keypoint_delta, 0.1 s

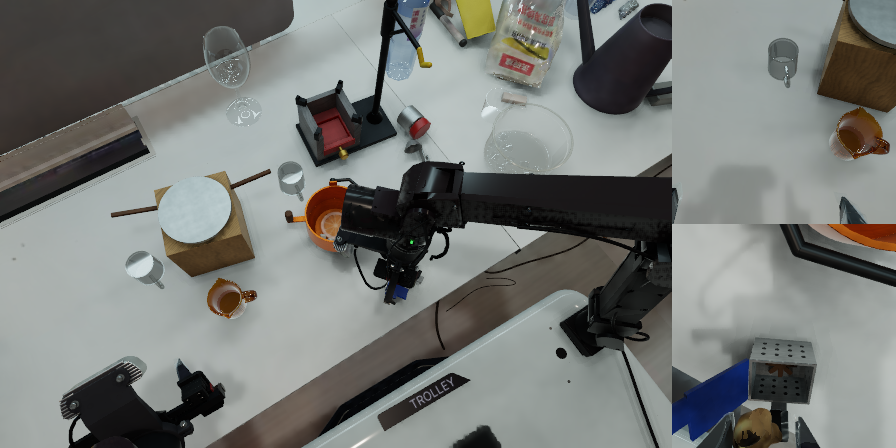R 105 671 198, 2 100 0, 34 0 94, 23. L -226 563 11, -40 63 66, 86 0 52, 77. Camera 771, 0 93 37, 100 -1 0

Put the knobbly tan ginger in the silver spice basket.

R522530503495501512493501489 L500500500504500502496499498
